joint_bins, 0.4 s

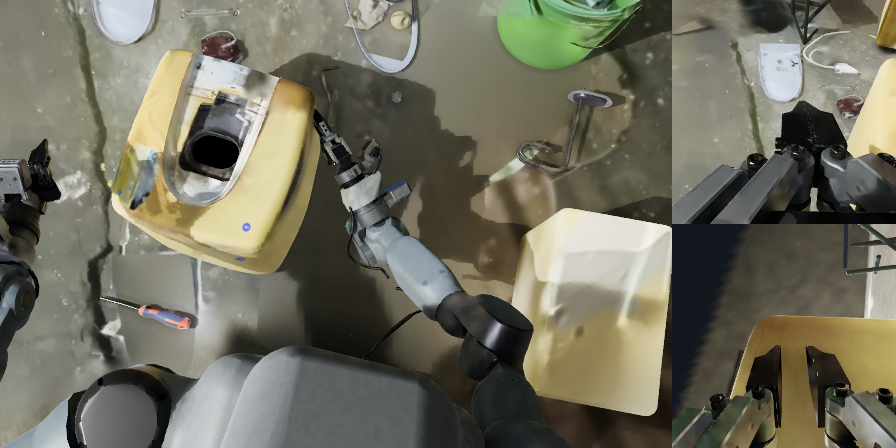R joints -31 89 -52 33 134 1 -64, 552 168 280, 66 67 34, 24 24 -94, 16. L joints 149 -45 -85 -122 -72 -2 -7, 337 568 433, 88 24 -42, 26 -97 0, 0. Camera 104 17 1443, 20 5 -98, 23 -97 0

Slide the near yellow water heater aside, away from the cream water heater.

131 127 127 130 128 124 134 38 128 128 128 128 128 128 128 0
